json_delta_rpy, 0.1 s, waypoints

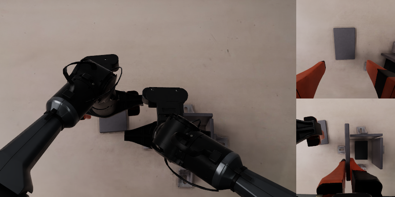R 273 -32 152, 29 3 -96, -2 -100 -3, 9. L 347 92 96, 11 -3 -99, 6 -100 4, 91. Camera 60 5 899, 37 0 -93, -1 -100 0

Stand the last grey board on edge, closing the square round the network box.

{"right": {"position": {"x": 0.7, "y": -0.7, "z": -9.1}, "rotation": {"roll": -2.3, "pitch": -0.9, "yaw": -0.8}, "grip": 0.00}, "left": {"position": {"x": 3.8, "y": -0.2, "z": -15.8}, "rotation": {"roll": 2.0, "pitch": -0.1, "yaw": -0.2}, "grip": 0.92}}
